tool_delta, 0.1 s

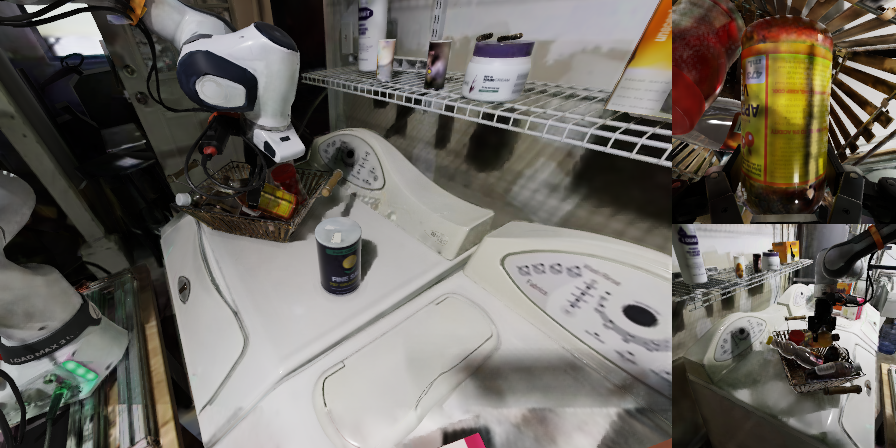R -207 330 554, -35 92 19, 1 21 -98, 71. Camera 440, -3 61 79, 100 4 0

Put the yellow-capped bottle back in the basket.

R501501500500500500460
